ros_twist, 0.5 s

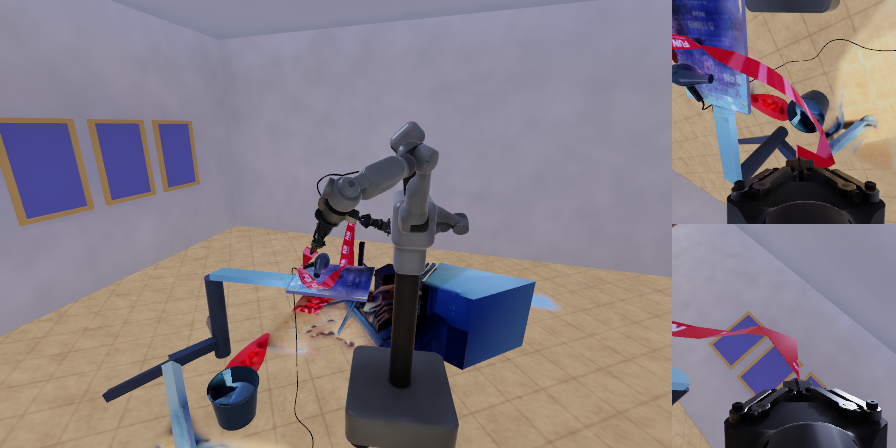R 319 -291 250, 95 17 28, -9 -67 73, 3. L 370 570 368, 41 -40 -82, -1 90 -44, 2. Camera 142 1532 783, 14 -94 -30, -99 -15 0

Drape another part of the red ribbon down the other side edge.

right_twist: {linear: {x: 0.000, y: 0.000, z: 0.000}, angular: {x: 0.00, y: 0.00, z: 0.00}}
right_gripper: {position: 0.000}
left_twist: {linear: {x: -0.005, y: 0.003, z: -0.005}, angular: {x: 0.01, y: 0.03, z: 0.00}}
left_gripper: {position: 0.000}
